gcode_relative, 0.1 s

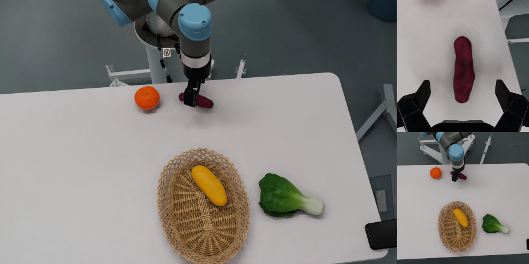R 283 230 51, 0 0 -100, -100 -7 0, 87. Camera 850 452 970, -43 -16 -89, -38 92 2

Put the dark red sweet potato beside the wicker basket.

G91 G1 X0.0 Y0.0 Z0.0 A0.0 B0.0 C0.0 S87.3
